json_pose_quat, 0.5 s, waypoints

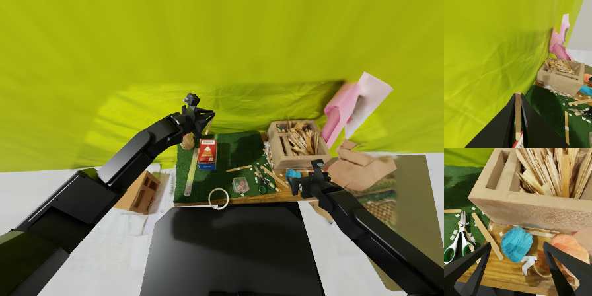R 403 -284 55, 69 12 -72, 18 -98 0, 91. L 574 65 232, 64 -73 -23, -76 -64 -11, 8. Base. Camera 220 27 605, 50 0 -87, 0 -100 0
{"right": {"position": [0.403, -0.284, 0.055], "rotation": [0.033, -0.923, -0.085, -0.375], "gripper": 0.091}, "left": {"position": [0.574, 0.065, 0.232], "rotation": [0.225, 0.696, -0.361, 0.578], "gripper": 0.008}, "base": [0.000, 0.000, 0.000]}

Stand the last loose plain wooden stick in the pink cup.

{"right": {"gripper": 0.092}, "left": {"position": [0.582, 0.179, 0.251], "rotation": [0.247, 0.665, -0.249, 0.659], "gripper": 0.004}}
